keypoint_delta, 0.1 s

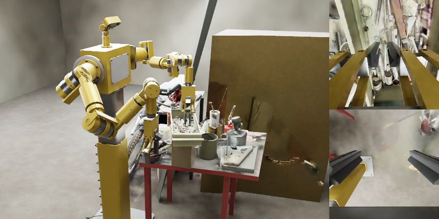R -60 738 1313, 0 100 1, -35 1 -94, 91. L 141 721 1760, 0 100 -7, -100 0 7, 16. Camera 985, 0 34 94, 100 0 0

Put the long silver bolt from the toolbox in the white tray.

R500500500 L502504494504500498496500501
